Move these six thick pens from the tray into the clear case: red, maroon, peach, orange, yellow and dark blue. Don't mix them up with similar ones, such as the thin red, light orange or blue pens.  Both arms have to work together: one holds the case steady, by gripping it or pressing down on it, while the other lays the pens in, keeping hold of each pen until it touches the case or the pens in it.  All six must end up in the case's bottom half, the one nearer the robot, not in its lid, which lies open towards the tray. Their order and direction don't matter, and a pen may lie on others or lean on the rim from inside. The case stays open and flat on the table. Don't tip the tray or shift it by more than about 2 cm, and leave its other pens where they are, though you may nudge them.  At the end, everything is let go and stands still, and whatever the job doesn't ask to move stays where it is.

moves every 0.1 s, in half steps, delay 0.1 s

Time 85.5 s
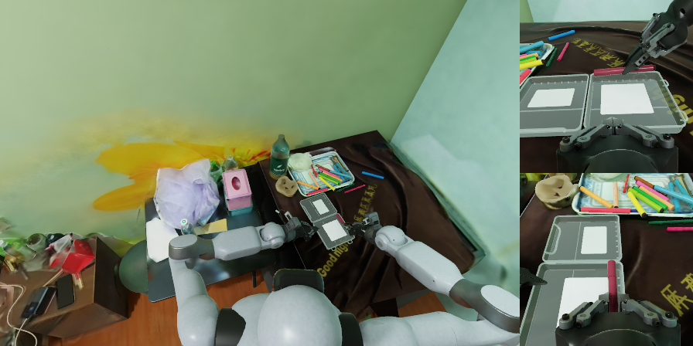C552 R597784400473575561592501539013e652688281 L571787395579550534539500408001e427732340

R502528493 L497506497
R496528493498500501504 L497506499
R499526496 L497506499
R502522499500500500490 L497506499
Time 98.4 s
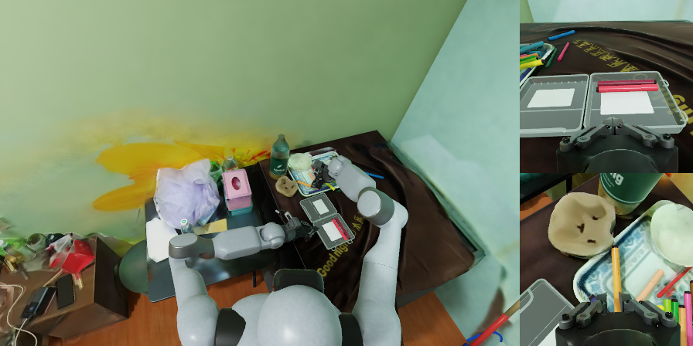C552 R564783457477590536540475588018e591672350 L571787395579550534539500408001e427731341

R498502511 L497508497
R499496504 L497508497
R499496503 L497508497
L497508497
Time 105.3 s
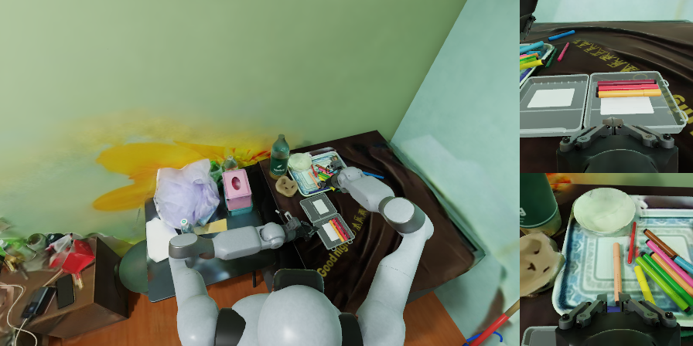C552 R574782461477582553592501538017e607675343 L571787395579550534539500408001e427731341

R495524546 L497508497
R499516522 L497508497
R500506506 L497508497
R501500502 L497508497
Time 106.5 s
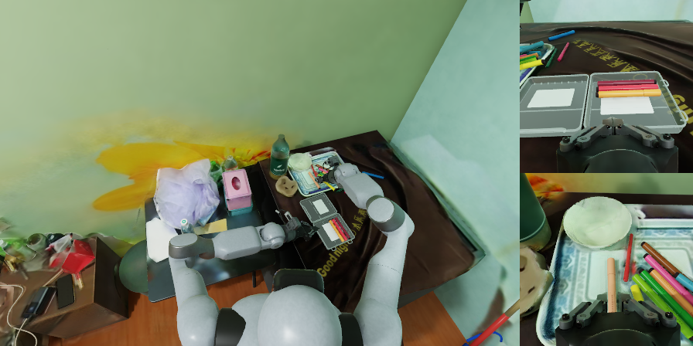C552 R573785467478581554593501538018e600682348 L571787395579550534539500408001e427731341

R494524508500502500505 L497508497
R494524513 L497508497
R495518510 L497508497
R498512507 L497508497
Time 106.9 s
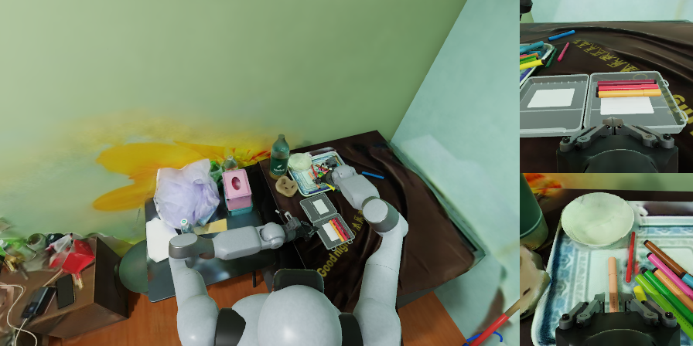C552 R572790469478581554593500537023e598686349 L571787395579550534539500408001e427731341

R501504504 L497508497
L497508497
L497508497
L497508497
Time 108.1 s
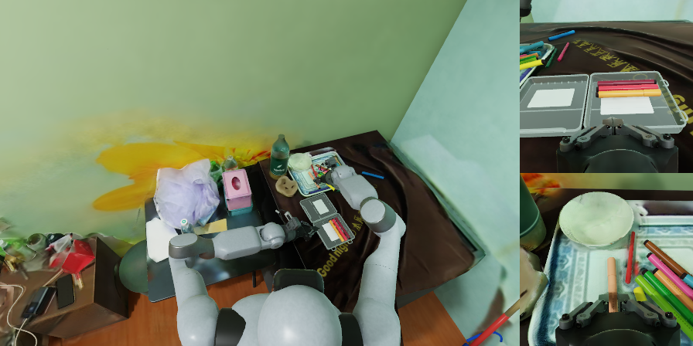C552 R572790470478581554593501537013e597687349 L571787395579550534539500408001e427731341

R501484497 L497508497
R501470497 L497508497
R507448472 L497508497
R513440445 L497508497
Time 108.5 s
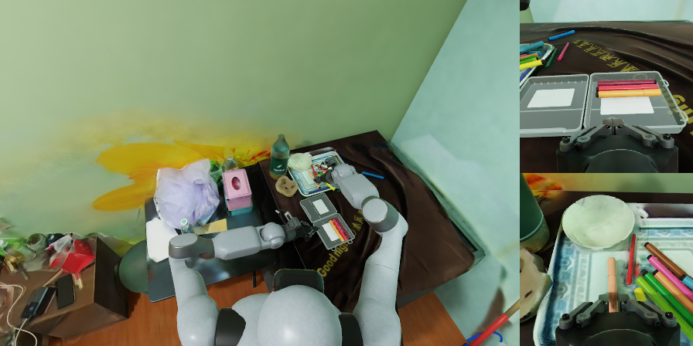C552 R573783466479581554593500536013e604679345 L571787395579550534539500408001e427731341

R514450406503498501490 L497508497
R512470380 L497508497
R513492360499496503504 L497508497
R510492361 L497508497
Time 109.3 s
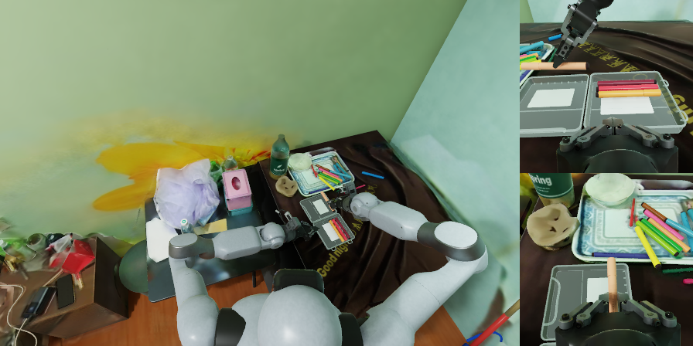C552 R582776417477579557593500537012e638668310 L571787395579550534539500408001e427731341

R510512368 L497508497
R514522368501498502500e566558372 L497508497
R507540403501498502490e545560410 L497508497
R501556436 L497508497
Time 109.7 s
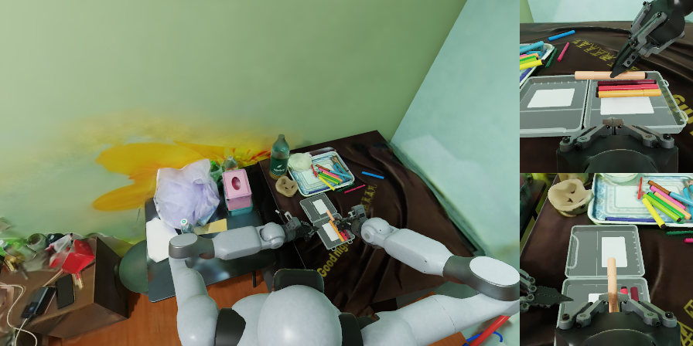C552 R585782396476578558592500538012e647674294 L571787395579550534539500408001e427731341

R498552469500498500504 L497508497
R502546482 L497508497
R501530497 L497508497
R504524499498500501490 L497508497
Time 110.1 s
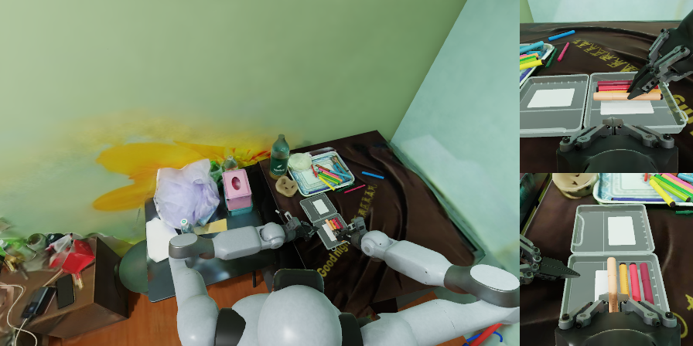C552 R584789393475578558592500539012e648677292 L571787395579550534539500408001e427731341

R504512499 L497508497
R504508499499500498504 L497508497
R503506497 L497508497
R503504497500500500490e502508495 L497508497
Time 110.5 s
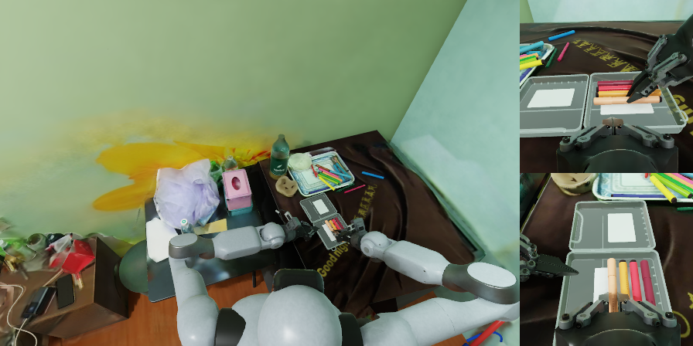C552 R584790394475578558592500539013e648678293 L571787395579550534539500408001e427731341

R503504497 L497508497
R503504497498502501504 L497508497
R503504497 L497508497
R501504497499500498490 L497508497
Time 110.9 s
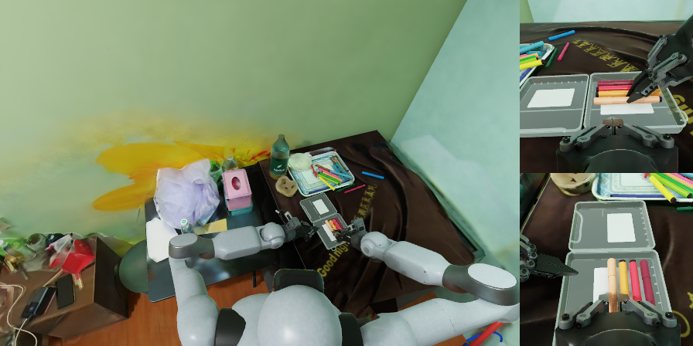C552 R584790394475578558592501538013e648678293 L571787395579550534539500408001e427731341

R501504497 L497508497
R501504497499500498504 L497508497
R501504496 L497508497
R501504496500500500490 L497508497
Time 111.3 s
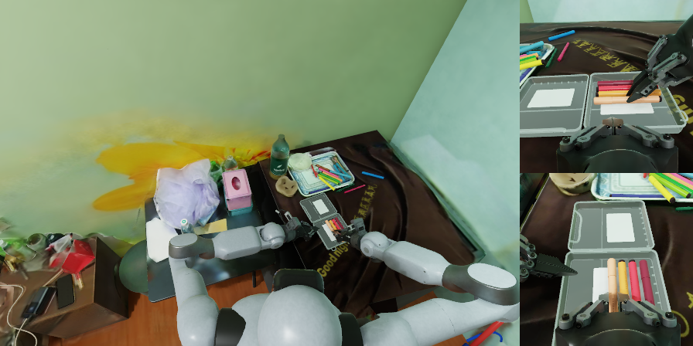C552 R585790394476578558592500538013e648678293 L571787395579550534539500408001e427731341

R501504496 L497508497
R501504496498500501504 L497508497
R501504496 L497508497
R501504496498500501490 L497508497
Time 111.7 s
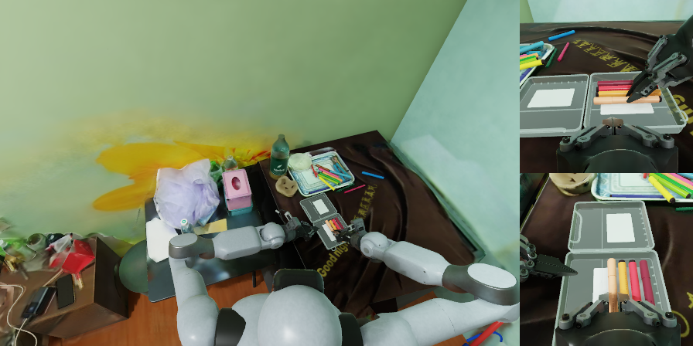C552 R584790394476578558592500538013e648678293 L571787395579550534539500408001e427731341

R501504497 L497508497
R501504497499498498504 L497508497
R501504497 L497508497
R501504496499500498490 L497508497
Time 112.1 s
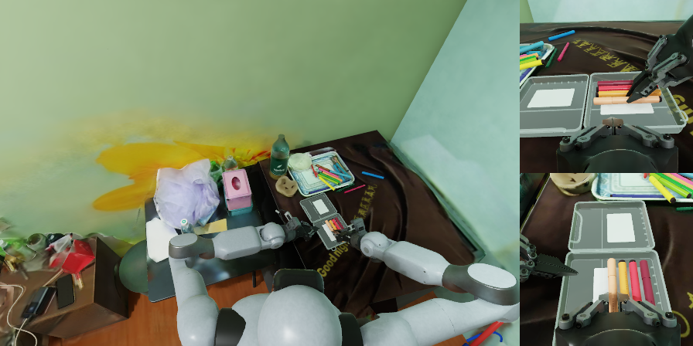C552 R584790394476578558592500539013e648678293 L571787395579550534539500408001e427731341

R502504495 L497508497
R501504496498500501504 L497508497
R501504496 L497508497
R501504497498500501490 L497508497
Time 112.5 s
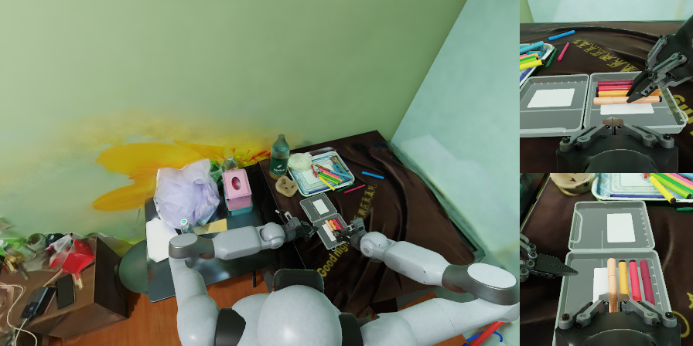C552 R584790394476578558592500539013e648678293 L571787395579550534539500408001e427731341

R503504497 L497508497
R503504497500500500504 L497508497
R503502497499500498514 L497508497
R503502497497500499505 L497508497
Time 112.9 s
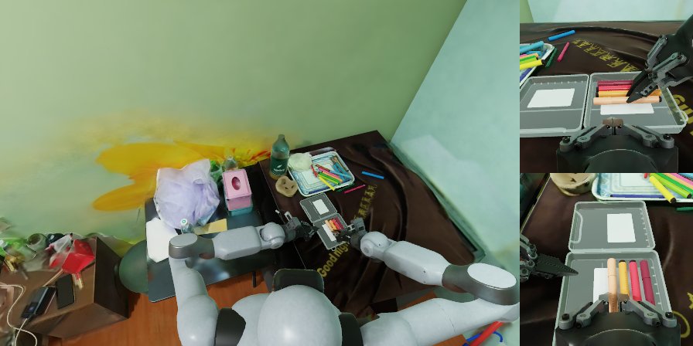C552 R585790394476578558592500538015e648678292 L571788395579550534539500408001e427731341

R502478499 L497508497
R500452506 L497508497
R501440546503494501500 L497508497
R503444583503492501500 L497508497
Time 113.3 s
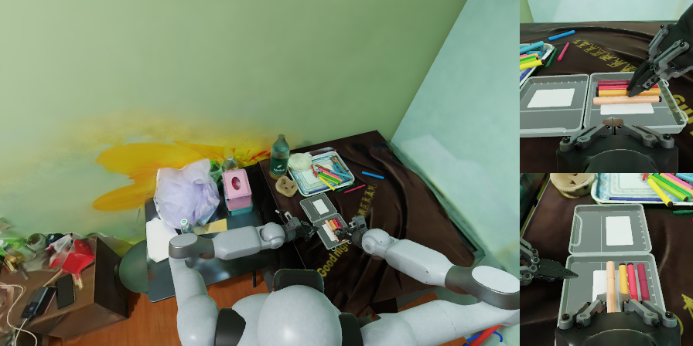C552 R584783398473579556591502541018e647676296 L571788395579550534539500408001e427731341

R517460623501492497500 L497508497
R519474642501490497500e459492596 L497508497
R525488648501492496500e452508601 L497508497
R527496647499494496500 L497508497
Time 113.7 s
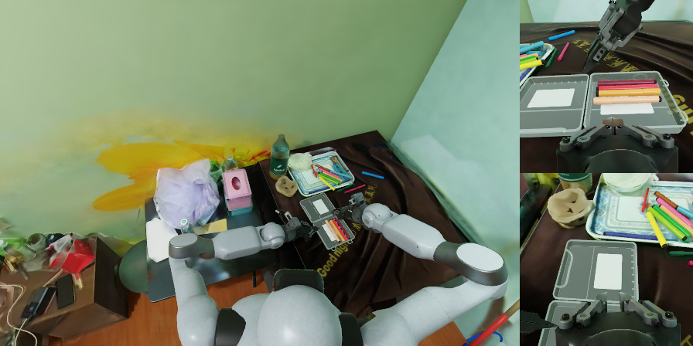C552 R585778421470579554588501547018e639673310 L571788395579550534539500408001e427731341

R523498648499492498500 L497508497
R528500651501492497500 L497508497
R530508636501494496500 L497508497
R527510622501496496500e417560585 L497508497
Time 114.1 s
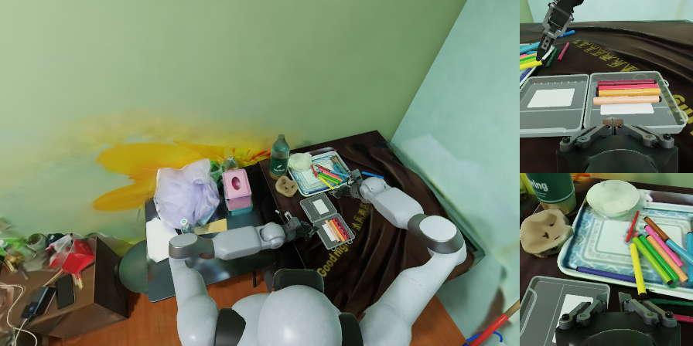C552 R587778449466580550584502554018e625678330 L571787395579550534539500408001e427731341

R520518584e438558559 L497508497
R516528554 L497508497
R508520525 L497508497
R505506509 L497508497
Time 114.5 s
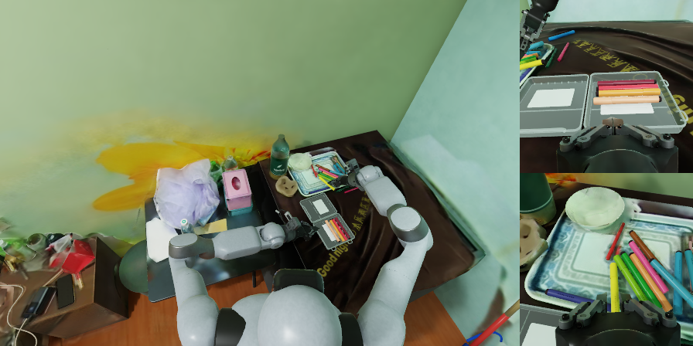C552 R589783461467580550584501555018e615686340 L571787395579550534539500408001e427731341

R503498503 L497508497
L497508497
L497508497
L497508497
L497508497
L497508497
R499508503500498500506 L497508497
R498516505500498500506 L497508497
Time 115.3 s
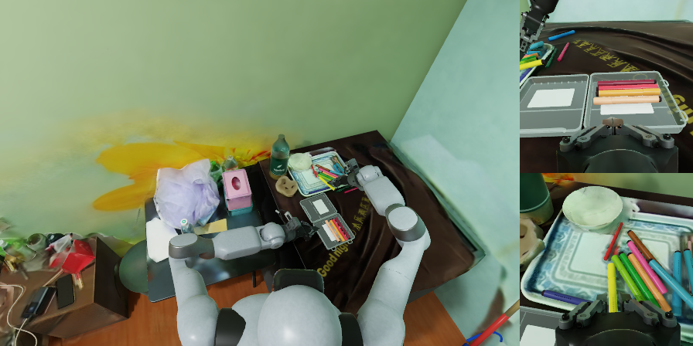C552 R589782461466580550584501555019e613687341 L571787395579550534539500408001e427731341

R498526505499500498505 L497508497
R498528505 L497508497
R498522505 L497508497
R498514505 L497508497
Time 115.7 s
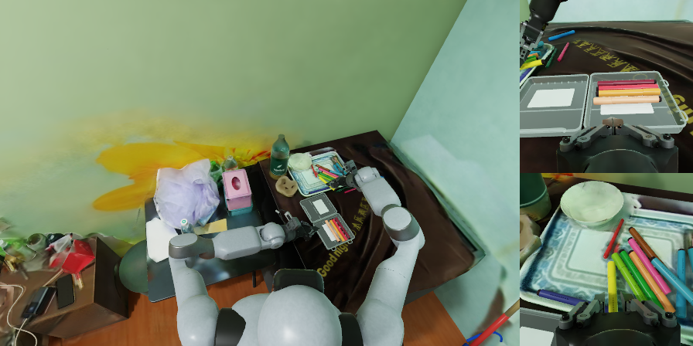C552 R588788463467580550584500555023e611690343 L571787395579550534539500408001e427731341

R499506503 L497508497
L497508497
L497508497
L497508497
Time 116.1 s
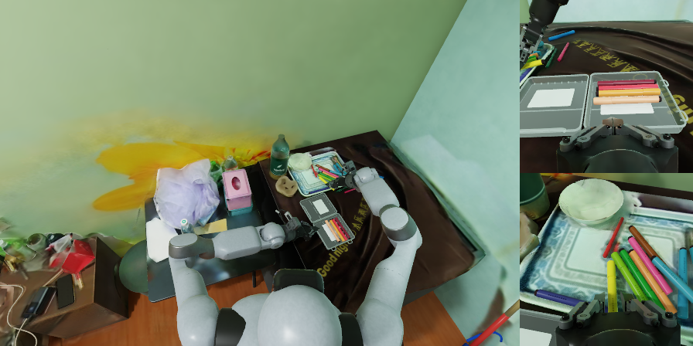C552 R588788463467580550584500555023e611691343 L571787395579550534539500408001e427731341

L497508497
L497508497
L497508497
L497508497
R500500500500500500485 L497508497
R498498501500500500484 L497508497
R499498498500500500489 L497508497
L497508497
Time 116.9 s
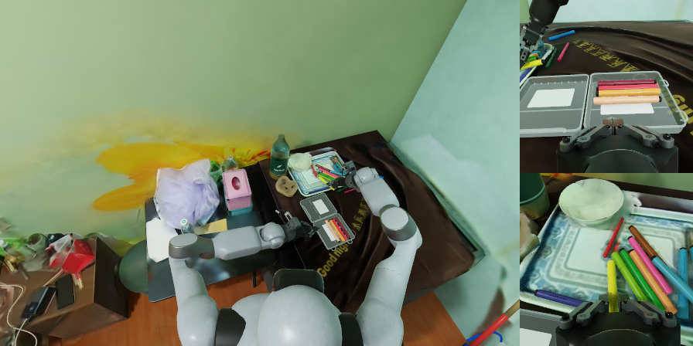C552 R588788463467580550584500555013e611691343 L571787395579550534539500408001e427731341

R501482497 L497508497
R503464497 L497508497
R502444468502504499490 L497508497
R497438436504506501490 L497508497
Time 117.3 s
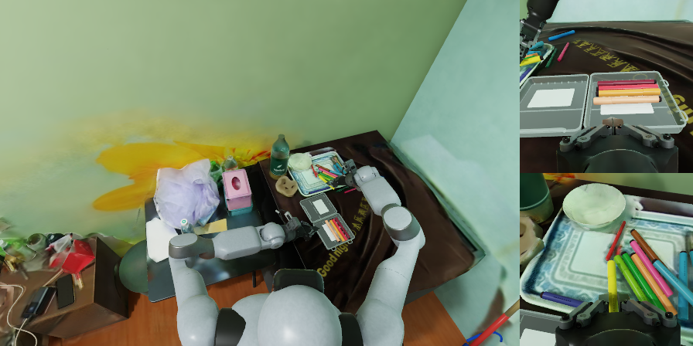C552 R589781459469580552585499552013e619685336 L571787395579550534539500408001e427731341

R483454389504506505504 L497508497
R468474363502506506500 L497508497
R465490347502506506500 L497508497
R463492350504506505490 L497508497
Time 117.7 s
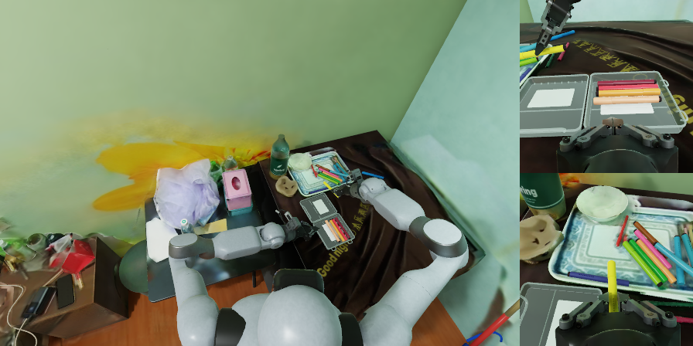C552 R587776434472577557589499546013e636678316 L571787395579550534539500408001e427731341

R467500348502506506490e576524377 L497508497
R468502350502506506504e565536376 L497508497
R471512354504508505500 L497508497
R469520354504506505490 L497508497
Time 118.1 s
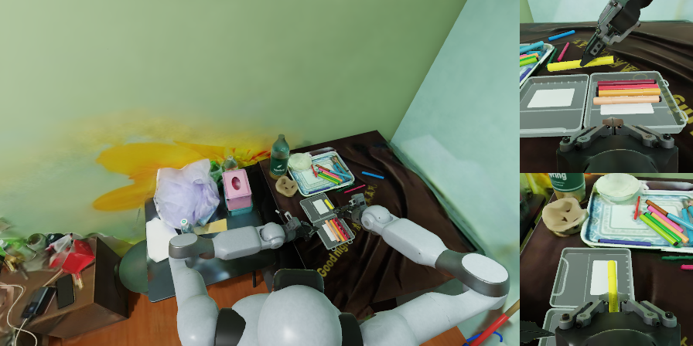C552 R583777405474574561592500540013e648682295 L571787395579550534539500408001e427731341

R474544386501504504490 L497508497
R482562422501502502504 L497508497
R493560460 L497508497
R500550481e500518506 L497508497
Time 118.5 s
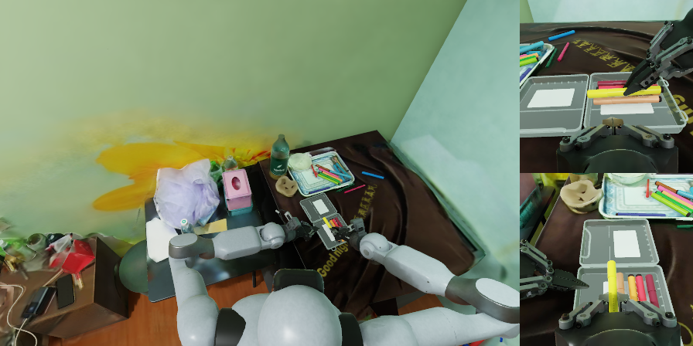C552 R580787392473573562592501538013e651686286 L571787395579550534539500408001e427731341

R501532497499500498490e499516509 L497508497
R503522501 L497508497
R503510501500500500504 L497508497
R504506499 L497508497
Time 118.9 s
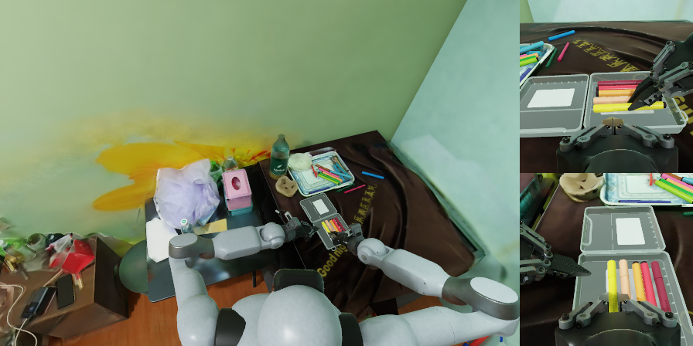C552 R580790392473573563592501538013e651688287 L571788395579550534539500408001e427731341

R506504498499500498490 L497508497
R506504498 L497508497
R504504499 L497508497
R503504497 L497508497
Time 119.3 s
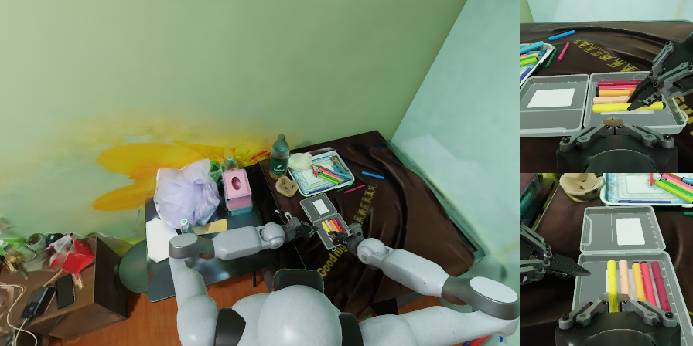C552 R580790392474573563592500538013e651688287 L571788395579550534539500408001e427731341

R503504497 L497508497
R503504497 L497508497
R503504497 L497508497
R503504497 L497508497
R503504497 L497508497
R503504497 L497508497
R501504497 L497508497
R501504497 L497508497
R501504497 L497508497
R501504497 L497508497
L497508497
L497508497
L497508497
L497508497
R500498500500500500514 L497508497
R500498500500500500505 L497508497
R501478502499494498500 L497508497
R500456506501490497500 L497508497
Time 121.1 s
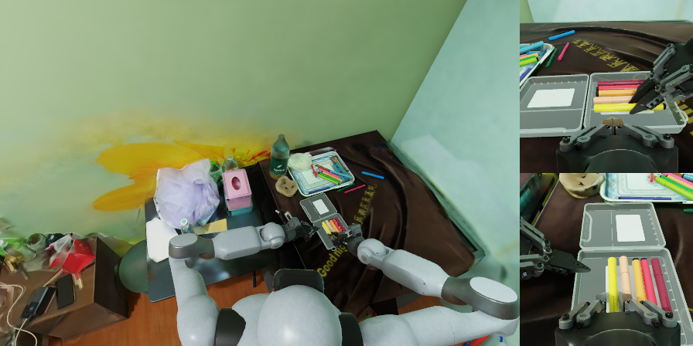C552 R581791390474575560592500540018e651687287 L571788395579550534539500408001e427731341

R498438532505476490500 L497508497
R494434551507462483500 L497508497
R499446583509454476500 L497508497
R500462597508450474500 L497508497
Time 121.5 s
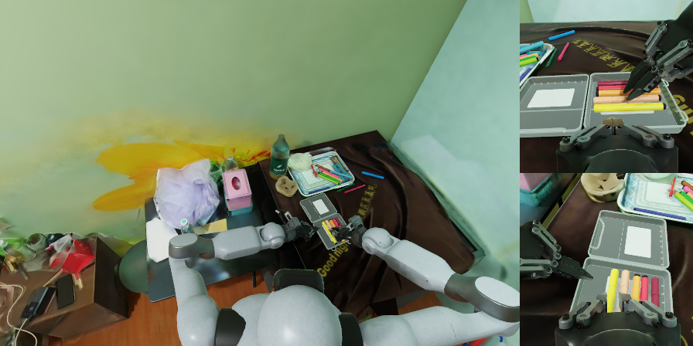C552 R580783397468578554578490562017e649684291 L571788395579550534539500408001e427731341

R502472605506450475500 L497508497
R506478604506450475500 L497508497
R506484604507450472500e448480600 L497508497
R504486604507450472500e441488599 L497508497
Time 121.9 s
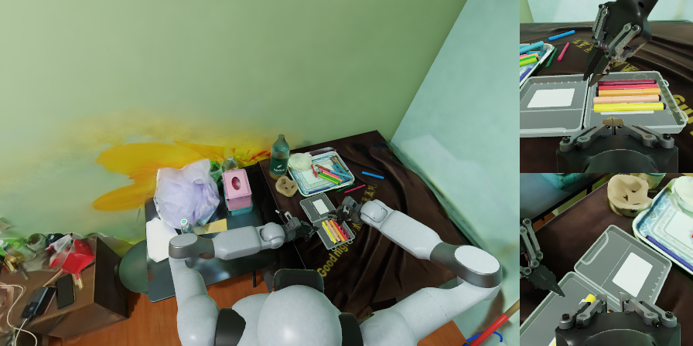C552 R579781417465584541541475588017e638678313 L571788395579550534539500408001e427731341

R499488602504448475500 L497508497
R501490601504448475500 L497508497
R505494602505450473500 L497508497
R507498599505450473500 L497508497
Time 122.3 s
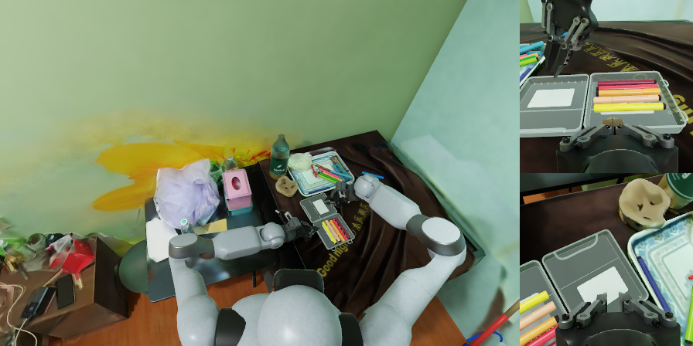C552 R578781435467590528498469595017e622679332 L571788395579550534539500408001e427731341

R503500590504454475500e406536579 L497508497
R504502581506462479500e409546567 L497508497
R499508564504478488500 L497508497
R496510550504488492500 L497508497
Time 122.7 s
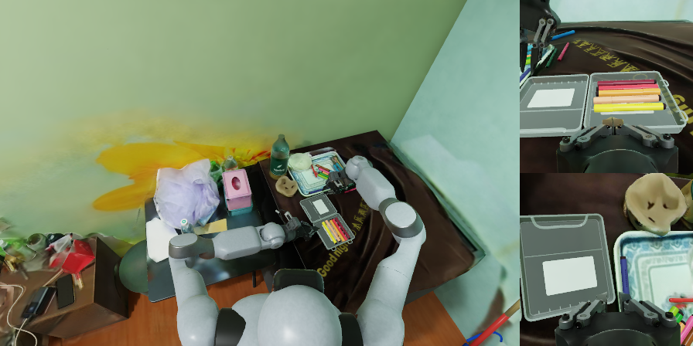C552 R578783447473593523473470591017e608684344 L571788395579550534539500408001e427731341

R500506525 L497508497
R499498511 L497508497
R498492505 L497508497
R497492503 L497508497
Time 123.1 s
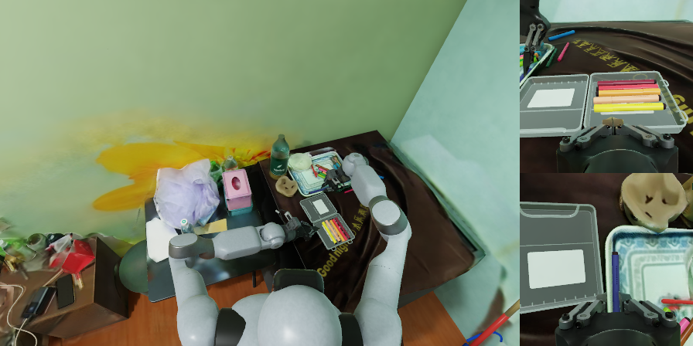C552 R579785450474594523471470591017e603687347 L571788395579550534539500408001e427731341

R495492504 L497508497
R494492502 L497508497
R494492502 L497508497
R494492502 L497508497
R495492504 L497508497
R495492504 L497508497
R495492504 L497508497
R494492502 L497508497
R494492502 L497508497
R494492502 L497508497
R497492503 L497508497
R497492503 L497508497
R497494503 L497508497
R497494503 L497508497
R499494503 L497508497
R496494501 L497508497
R496496501 L497508497
R497496503 L497508497
R499496503 L497508497
R499496503 L497508497
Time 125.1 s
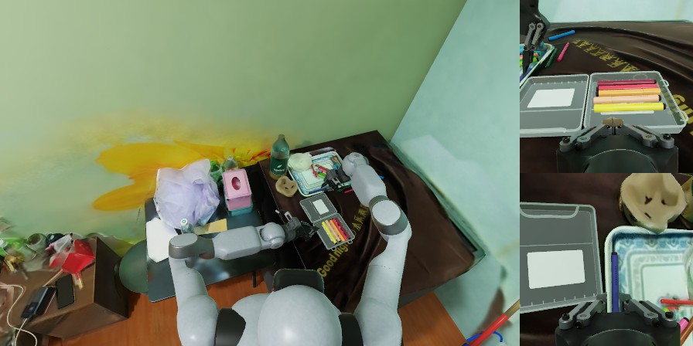C552 R579785450474594523471469591017e602687347 L571788395579550534539500408001e427731341

R496496501 L497508497
R496496501 L497508497
R494504506501500502506 L497508497
R491510511501500502506 L497508497
R488518515501500502505 L497508497
R487520517 L497508497
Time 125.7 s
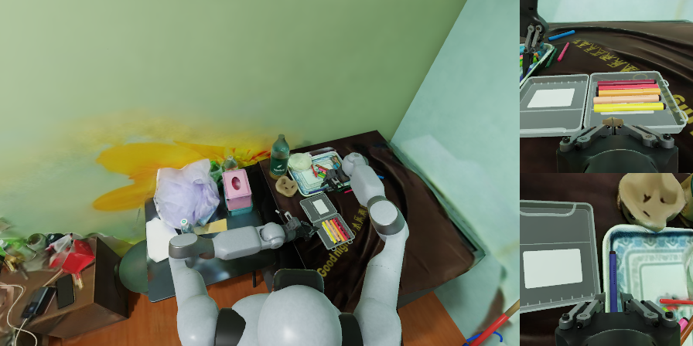C552 R577787452473593523471469590023e600690348 L571788395579550534539500408001e427731341

R492514513 L497508497
R492510509 L497508497
R496502506 L497508497
R494500502 L497508497
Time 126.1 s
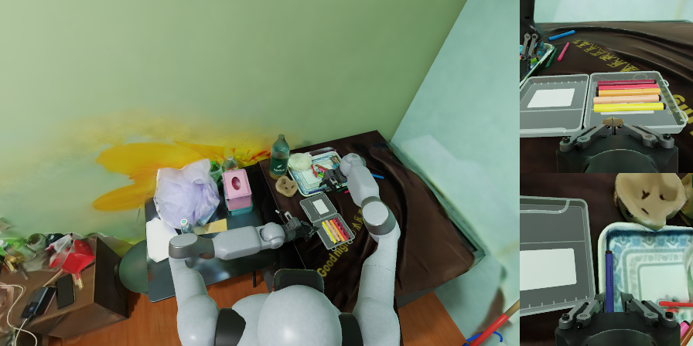C552 R577789454474593524471469590023e597693350 L571788395579550534539500408001e427731341

R496498501 L497508497
R494498502 L497508497
R494498500 L497508497
R492498501 L497508497
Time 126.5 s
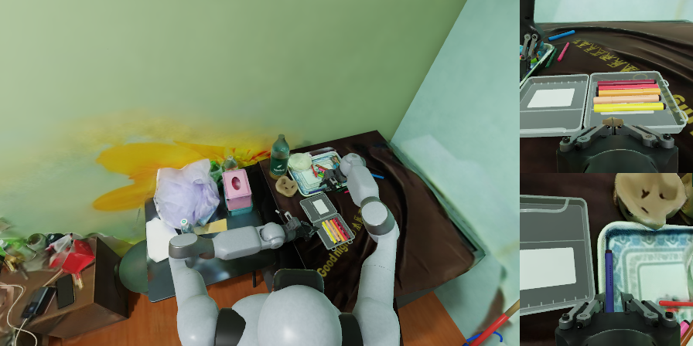C552 R577789454474594524471469590023e596693350 L571788395579550534539500408001e427731341

R494498500 L497508497
R496498501 L497508497
R496498501 L497508497
R496498501 L497508497
R494498500 L497508497
R494498500 L497508497
R494498500 L497508497
R494498500 L497508497
R494498500 L497508497
R496498501 L497508497
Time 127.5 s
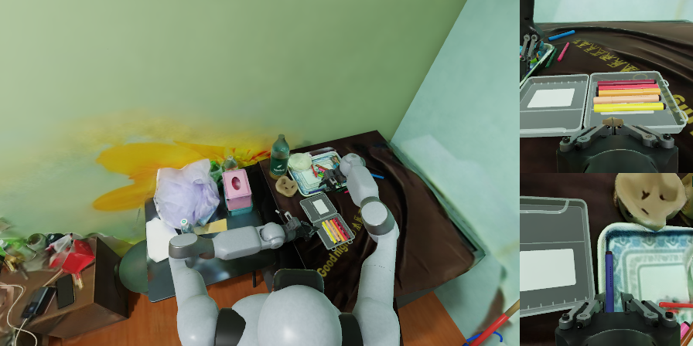C552 R577789454473593524471469590023e596693350 L571788395579550534539500408001e427731341

L497508497
L497508497
R496498501 L497508497
R496498501 L497508497
L497508497
L497508497
L497508497
R499500498500500500485 L497508497
R501502497500500500485 L497508497
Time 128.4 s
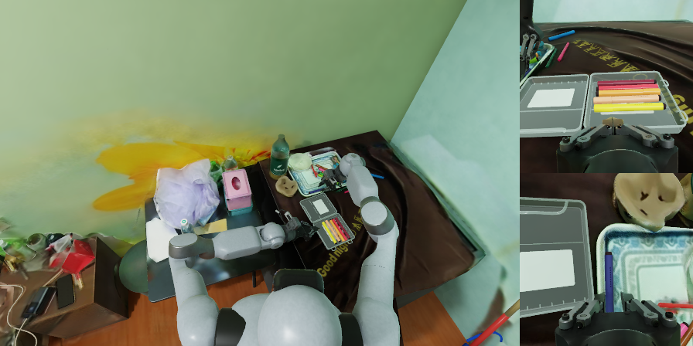C552 R576789454473593523471469590015e596693350 L571788395579550534539500408001e427731341

R504502499500500500489 L497508497
R508500499 L497508497
R508482499 L497508497
R506466498 L497508497
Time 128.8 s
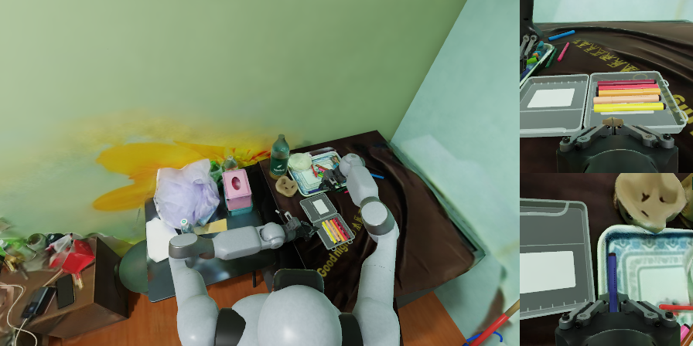C552 R576789453473593523471469590011e598691349 L571788395579550534539500408001e427731341

R504448482497516503505 L497508497
R502444463492532507500 L497508497
R497456436487544511500 L497508497
R488468415484550514500 L497508497
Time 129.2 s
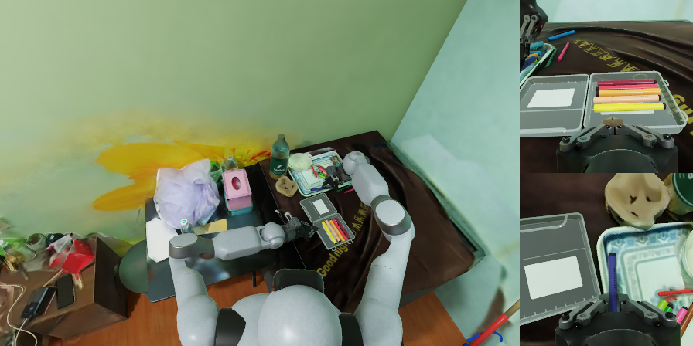C552 R578779445474594524499475597011e611683342 L571788395579550534539500408001e427731341

R490482402482550515500e592476435 L497508497
R490486404484552514500e585492433 L497508497
R487488405484552514500 L497508497
R486490403482550515500 L497508497
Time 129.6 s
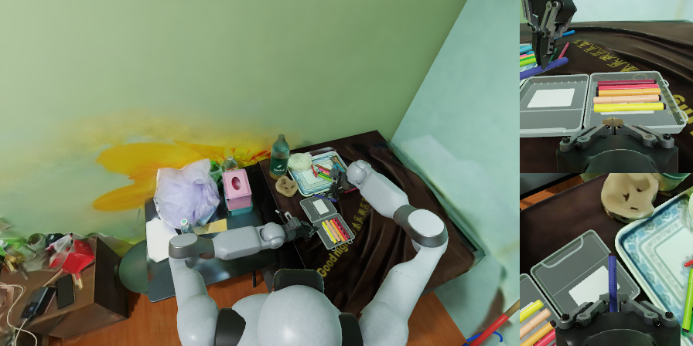C552 R578777428475594522535487593011e624678331 L571788395579550534539500408001e427731341

R491492406484552514500 L497508497
R495496405483554512500 L497508497
R494498403483552512500e494378464 L497508497
R510502399480556509500e489382462 L497508497
